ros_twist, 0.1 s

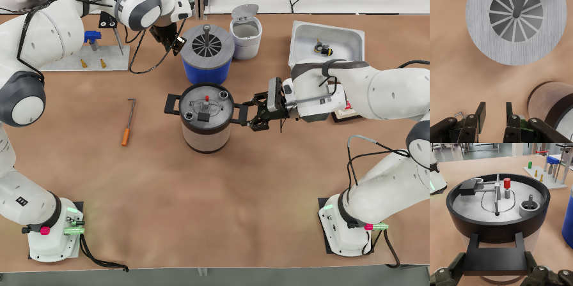R 321 -153 190, 14 84 -53, 99 -16 0, 77. L 528 99 290, 7 -7 -99, -52 -85 2, 30. Camera -288 -23 1250, 42 -2 -91, -2 -100 2

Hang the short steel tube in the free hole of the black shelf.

right_twist: {linear: {x: 0.000, y: 0.000, z: 0.000}, angular: {x: 0.00, y: 0.00, z: 0.00}}
right_gripper: {position: 0.038}
left_twist: {linear: {x: -0.175, y: -0.218, z: -0.019}, angular: {x: 0.08, y: 0.10, z: -0.23}}
left_gripper: {position: 0.030}
